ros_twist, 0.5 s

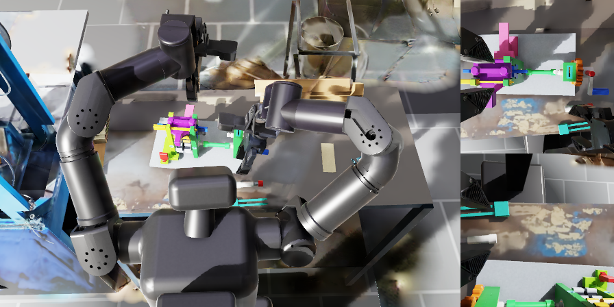R 314 -109 160, -10 30 -95, 99 -2 -12, 55. L 456 27 344, -2 0 -100, -99 12 2, 33. Camera -323 -65 1276, 52 -1 -85, -2 -100 0

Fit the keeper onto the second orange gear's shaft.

right_twist: {linear: {x: -0.064, y: 0.036, z: -0.085}, angular: {x: -0.27, y: -0.14, z: 0.11}}
right_gripper: {position: 0.055}
left_twist: {linear: {x: -0.001, y: 0.001, z: 0.004}, angular: {x: 0.01, y: -0.01, z: 0.00}}
left_gripper: {position: 0.034}
